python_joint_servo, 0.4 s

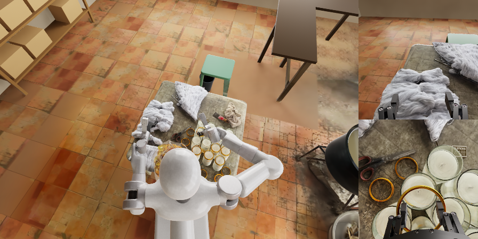R joints 66 57 -82 -110 106 42 -42, 473 -163 204, 51 18 -84, 39 -92 4, 44. L joints 0 9 1 -102 -9 26 -7, 567 216 242, 96 -15 -24, -15 -99 2, 71. Camera -113 5 1454, 49 0 -87, -2 -100 -1
right.servo_j([1.145, 0.988, -1.430, -1.927, 1.858, 0.726, -0.739])
right.gripper.move(0.044)
left.servo_j([-0.009, 0.164, 0.018, -1.779, -0.165, 0.454, -0.114])
left.gripper.move(0.071)

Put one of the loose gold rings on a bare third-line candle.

right.servo_j([1.145, 0.985, -1.429, -1.918, 1.854, 0.727, -0.725])
right.gripper.move(0.055)
